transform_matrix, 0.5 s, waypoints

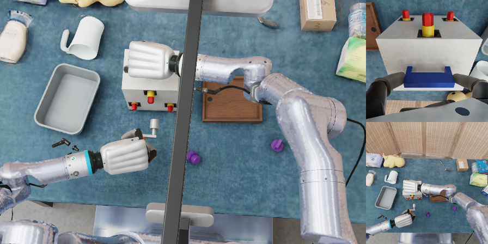R 460 112 191, 31 2 -95, -7 100 0, 68, tips 1 90 126, -10 148 141, -17 88 82, -34 80 76, -54 84 76. L 284 124 103, 53 -16 -83, 0 -98 19, 19, tips -10 102 117, 7 119 145, 12 80 78, 30 77 73, 48 81 67. Camera 2 -10 1221, 30 3 -95, 9 -100 0
right matrix: -0.948 -0.069 0.310 0.460 -0.065 0.998 0.022 0.112 -0.311 0.001 -0.950 0.191; gripper: 0.068; thumb: 0.001 0.090 0.126; index: -0.010 0.148 0.141; middle: -0.017 0.088 0.082; ring: -0.034 0.080 0.076; little: -0.054 0.084 0.076
left matrix: 0.845 0.000 0.534 0.284 0.099 -0.983 -0.156 0.124 0.525 0.185 -0.831 0.103; gripper: 0.019; thumb: -0.010 0.102 0.117; index: 0.007 0.119 0.145; middle: 0.012 0.080 0.078; ring: 0.030 0.077 0.073; little: 0.048 0.081 0.067

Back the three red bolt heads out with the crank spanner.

right matrix: -0.948 -0.069 0.311 0.460 -0.065 0.998 0.024 0.112 -0.312 0.002 -0.950 0.191; gripper: 0.023; thumb: 0.001 0.089 0.126
left matrix: 0.858 -0.073 0.508 0.254 0.052 -0.972 -0.227 0.098 0.511 0.221 -0.831 0.047; gripper: 0.000; thumb: -0.010 0.101 0.118
